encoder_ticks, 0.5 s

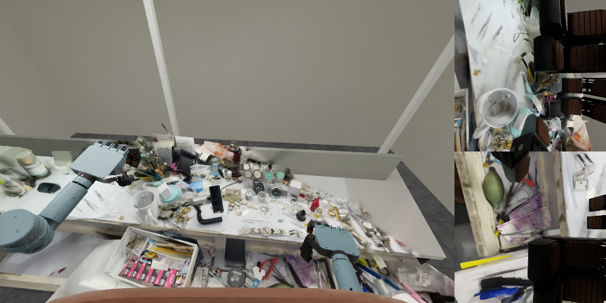R joints 117 -64 -8 97 -42 -96 -70, 353 -295 15, -21 15 -97, -73 64 26, 102, tips -76 -57 119, -106 -174 113, -80 -183 111, -14 -81 62, 5 -92 52. L joints -160 -38 8 117 43 -59 78, 508 330 251, 25 3 -97, 96 11 25, 36, tips -73 78 104, -75 121 111, -53 135 111, -12 83 62, 8 92 53. Torso joints 247. Base. Camera 57 0 698, 78 1 -63, 1 -100 -1
3381,1316,1962,3153,1572,951,1253,102,-76,-57,119,-106,-174,113,-80,-183,111,-14,-81,62,5,-92,52,231,1614,2134,3379,2540,1375,2939,36,-73,78,104,-75,121,111,-53,135,111,-12,83,62,8,92,53,247,0,0,2048

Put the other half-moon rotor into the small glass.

3376,1325,1962,3171,1570,947,1245,101,-76,-57,119,-106,-174,113,-80,-183,111,-14,-81,62,5,-92,53,231,1614,2134,3379,2540,1375,2939,36,-73,78,104,-74,121,111,-53,135,111,-12,83,62,8,92,53,247,0,0,2048
